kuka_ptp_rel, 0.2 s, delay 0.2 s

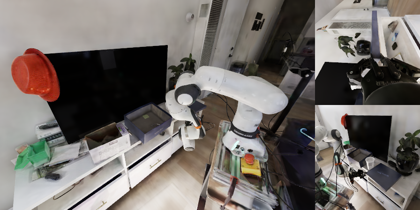R joints 20 77 -12 -122 -98 94 110, 363 -261 42, 38 -92 8, 2 -8 -100, 29. Camera 147 682 742, 42 -74 -53, -86 -51 3

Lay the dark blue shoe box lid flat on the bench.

PTP_REL {A1 -0.10, A2 0.25, A3 0.03, A4 0.28, A5 -0.12, A6 0.20, A7 -0.29}
GRIP(0.0)
